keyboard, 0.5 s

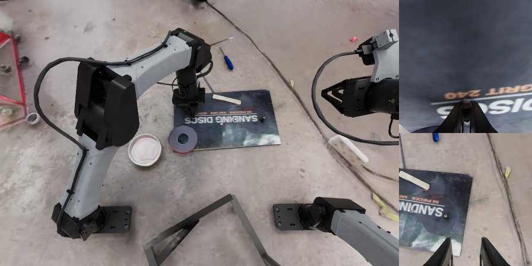R 304 329 224, -18 77 61, 97 6 22, 25. L -24 545 277, 8 95 -32, 100 -8 -1, 9. Camera 567, 1 94 35, 100 -1 0

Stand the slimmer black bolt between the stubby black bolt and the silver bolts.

L> d1 r16 w3 i1 x9
